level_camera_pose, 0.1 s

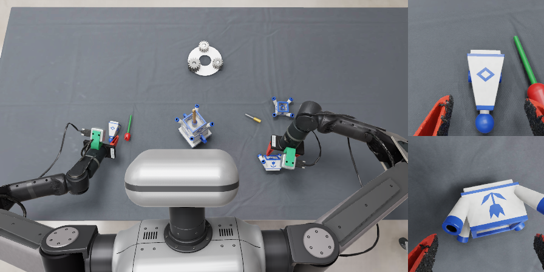R 273 1056 277, -15 96 -25, -98 -11 17, 74. L -330 1096 349, 17 60 78, 98 -1 -20, 54. Camera 1142, 1 95 31, 100 -1 0
R568764319485596475402489517074 L418774337517560578598499480054

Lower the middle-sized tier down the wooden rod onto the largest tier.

R567764321489596474401491511076 L418774337517559579598499480053
